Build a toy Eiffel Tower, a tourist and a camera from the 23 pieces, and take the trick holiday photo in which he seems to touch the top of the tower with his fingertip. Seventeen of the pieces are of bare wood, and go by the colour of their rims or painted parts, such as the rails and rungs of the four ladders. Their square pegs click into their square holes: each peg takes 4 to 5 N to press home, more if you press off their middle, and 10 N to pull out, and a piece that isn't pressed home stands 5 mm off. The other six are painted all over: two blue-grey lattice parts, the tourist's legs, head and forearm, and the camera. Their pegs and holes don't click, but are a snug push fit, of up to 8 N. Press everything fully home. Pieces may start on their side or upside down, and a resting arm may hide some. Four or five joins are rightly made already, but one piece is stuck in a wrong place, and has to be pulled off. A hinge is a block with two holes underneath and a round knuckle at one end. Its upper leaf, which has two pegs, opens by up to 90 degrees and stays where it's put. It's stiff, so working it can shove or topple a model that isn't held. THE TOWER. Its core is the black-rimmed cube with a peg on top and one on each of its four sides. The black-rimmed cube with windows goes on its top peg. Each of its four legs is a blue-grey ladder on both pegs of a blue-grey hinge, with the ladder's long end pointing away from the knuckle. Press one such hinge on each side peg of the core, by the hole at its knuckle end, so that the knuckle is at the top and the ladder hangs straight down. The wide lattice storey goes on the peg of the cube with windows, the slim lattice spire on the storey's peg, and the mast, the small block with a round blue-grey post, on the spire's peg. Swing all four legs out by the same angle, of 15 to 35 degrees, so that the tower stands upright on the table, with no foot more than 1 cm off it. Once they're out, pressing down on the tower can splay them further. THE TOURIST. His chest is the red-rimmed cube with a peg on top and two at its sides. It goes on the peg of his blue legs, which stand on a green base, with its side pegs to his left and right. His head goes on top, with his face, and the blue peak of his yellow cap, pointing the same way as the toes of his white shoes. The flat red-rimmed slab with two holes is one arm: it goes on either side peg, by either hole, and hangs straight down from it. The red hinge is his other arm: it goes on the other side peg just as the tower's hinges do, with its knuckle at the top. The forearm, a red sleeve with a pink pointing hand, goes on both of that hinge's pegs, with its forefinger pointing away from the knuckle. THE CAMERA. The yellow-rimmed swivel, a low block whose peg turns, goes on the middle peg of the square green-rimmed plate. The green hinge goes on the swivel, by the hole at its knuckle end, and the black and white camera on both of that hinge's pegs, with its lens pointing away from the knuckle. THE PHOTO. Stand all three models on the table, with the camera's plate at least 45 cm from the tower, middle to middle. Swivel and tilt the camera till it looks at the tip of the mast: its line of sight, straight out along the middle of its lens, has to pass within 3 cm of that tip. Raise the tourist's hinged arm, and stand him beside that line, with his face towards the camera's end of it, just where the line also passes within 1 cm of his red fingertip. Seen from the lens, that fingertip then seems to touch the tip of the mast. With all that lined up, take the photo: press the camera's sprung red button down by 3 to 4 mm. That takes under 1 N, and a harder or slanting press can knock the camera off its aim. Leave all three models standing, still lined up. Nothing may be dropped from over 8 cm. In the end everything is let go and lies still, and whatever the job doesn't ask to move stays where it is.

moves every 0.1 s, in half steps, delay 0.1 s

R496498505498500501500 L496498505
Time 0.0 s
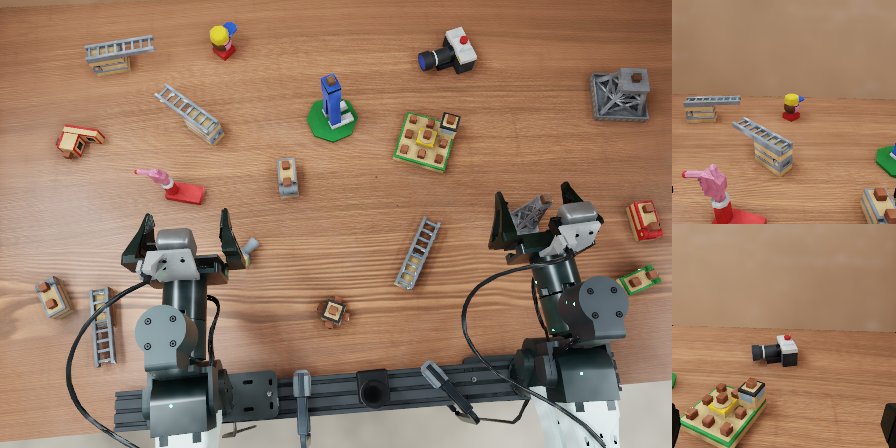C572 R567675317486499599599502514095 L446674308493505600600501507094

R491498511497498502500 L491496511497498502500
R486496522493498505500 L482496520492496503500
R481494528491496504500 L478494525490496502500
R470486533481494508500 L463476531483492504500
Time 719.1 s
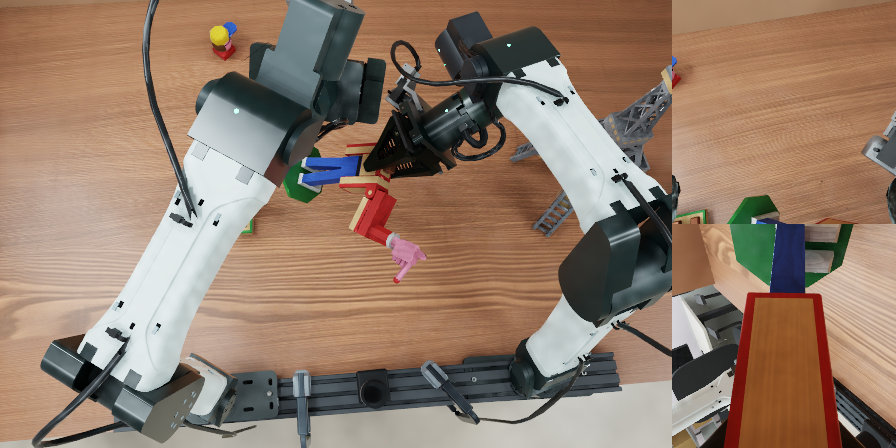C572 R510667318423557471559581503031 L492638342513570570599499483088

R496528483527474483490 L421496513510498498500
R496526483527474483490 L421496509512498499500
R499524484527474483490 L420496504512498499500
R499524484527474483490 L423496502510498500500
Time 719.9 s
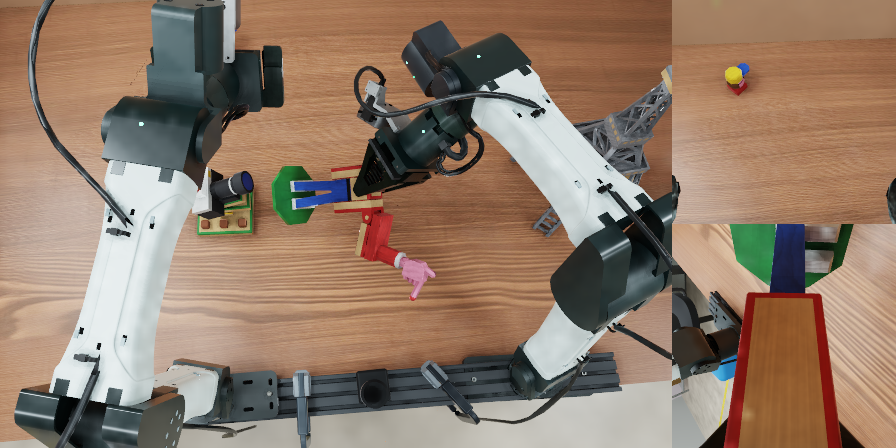C572 R507671312437570468560571537031 L461642348502564577600499498088

R505522494520480486490 L462492490509504503500
R505520494520480486490 L466492487509504503500
R503520491520480486490 L461492486509502503500
R503518493520482486490 L466490487508502502500
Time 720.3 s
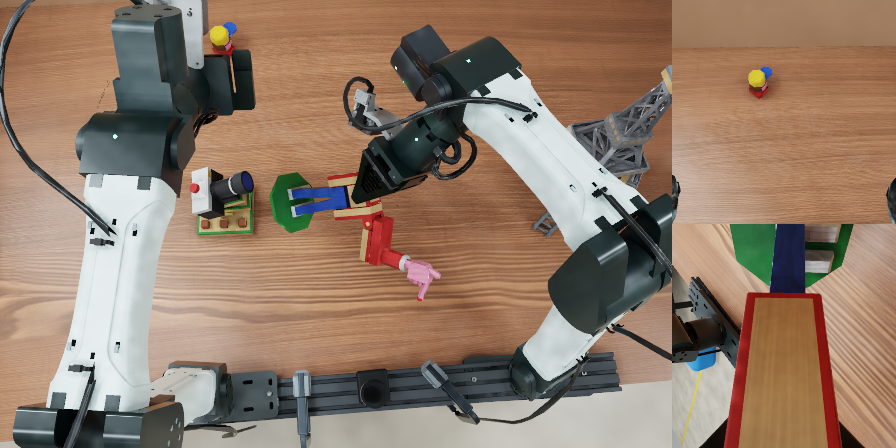C572 R506672311441574468558567546031 L455643348500562578600500500088

R505516494515484487490 L478488489508504502500
R507516495515484487490 L483488490508504502500
R507516495515484487490 L488488489507504503500
R505516497515484487490 L486488487507504503500
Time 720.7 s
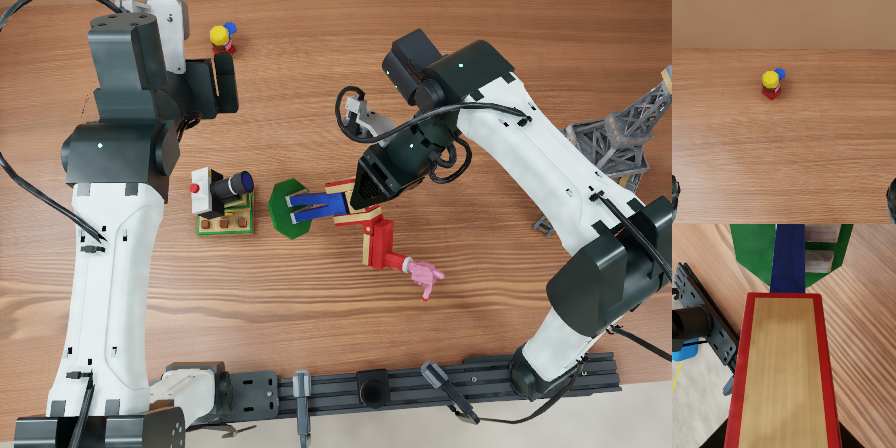C572 R506673310444576468556563554031 L450644347499561579600500502088

R505516497515484487490 L486486487508504502500
R505516497515484487490 L486486487509502503500
R505518497515484487490 L489486488507504503500
R506516498514488488490 L495486489507504503500
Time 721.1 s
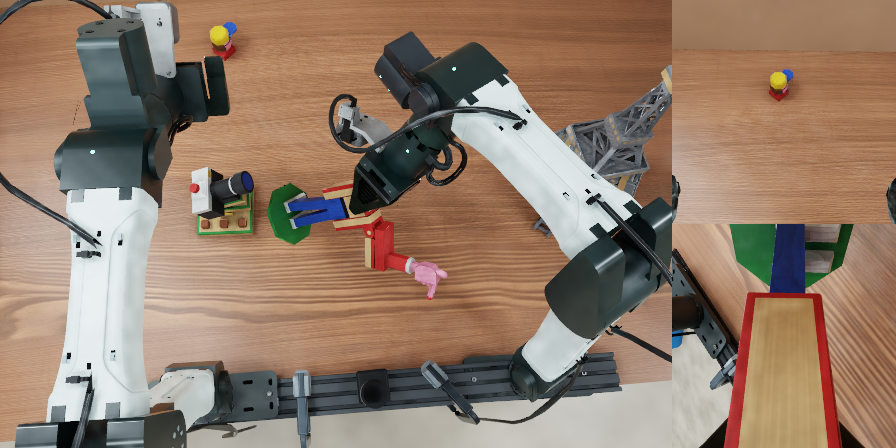C572 R506674308447579468553560560031 L447645347498560580600500503088

R508514502509492489490 L499486491507504503500
R508514502508496490490 L503486491506504501500
R507512503508496490490 L503484491506504501500
R508512502506496488490 L503484491506504501500
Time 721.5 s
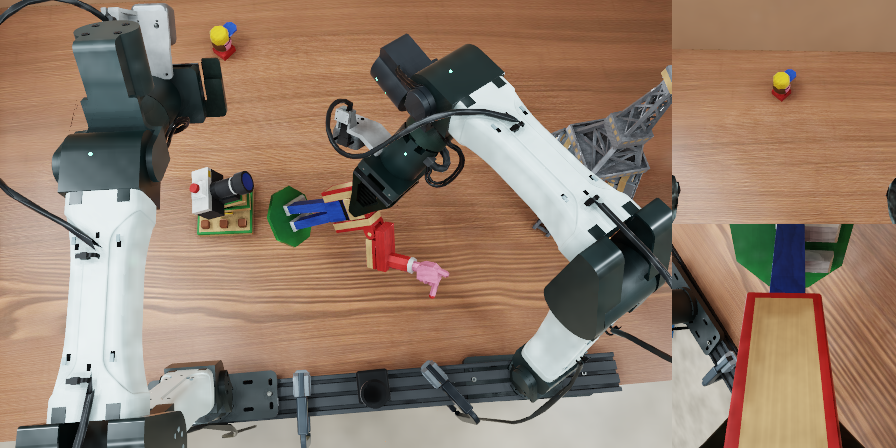C572 R506674308448580468552558562031 L447645347497560580600500503088

R508512502505496489490 L503484491506504501500
R507512503505496489490 L504484492507506503500
R507512503506498491490 L503486493504504502500
R505514504506498491490 L502492496
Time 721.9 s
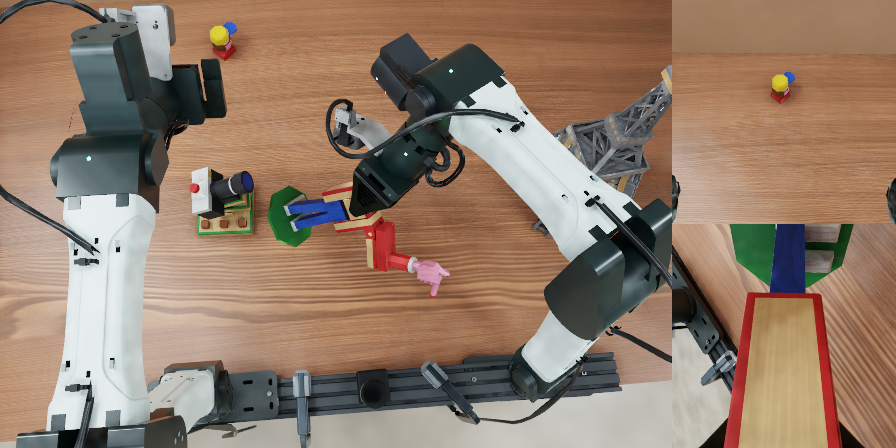C572 R506674308449580468552558563031 L447643346498559581600500502088

R506514501505498489490
R506514501505498489490
R507514503505498489490
R507514503505498489490
R507514503505498489490 L500496500
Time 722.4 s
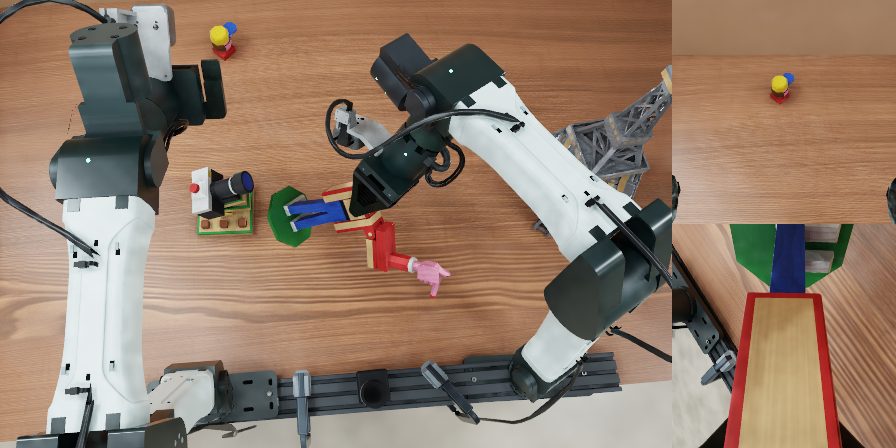C572 R506674308449580468552558563031 L447643346498559581600501502088

R507514503505498489490 L500496500
R507514503505498489490 L500496500
R506512501504498492490 L500494500
R504510502503498493490 L500496500
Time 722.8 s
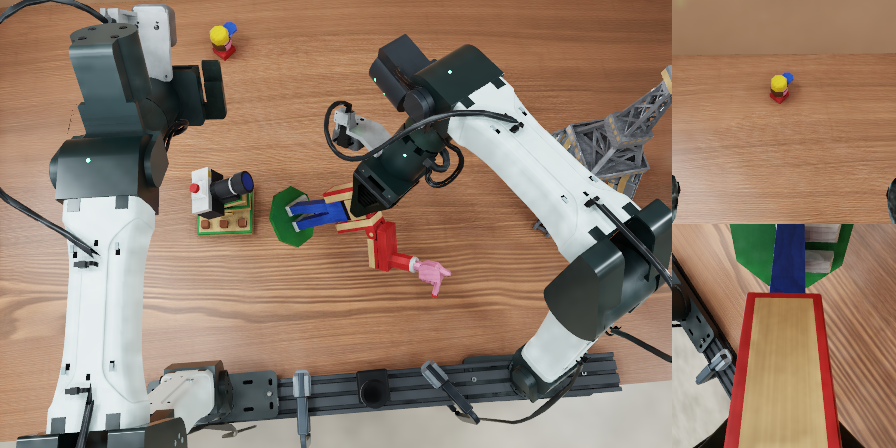C572 R506675308451582469553555564031 L447643346498559581600501501088

R503506501 L500494500
R500506500 L500494500
R500504500 L498494501
L500494500
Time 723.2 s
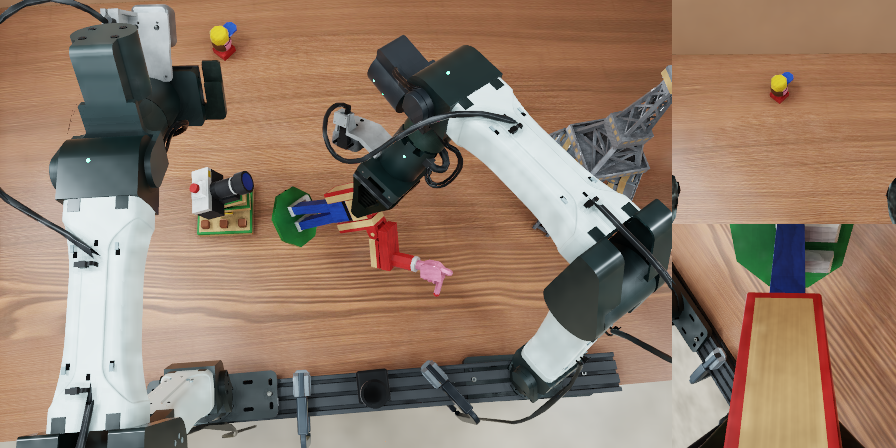C572 R507675308452583470553554565031 L447643346498559581600501501088

L500494500
L500494500
L500494500
L500494500
L500494500
R500504500 L498494501
R500504500 L500494500
R498508494508488497490 L500494500
R496512488515476494490 L500494500
R496514483520466491490 L498494501
R500514486525462490490 L498494501
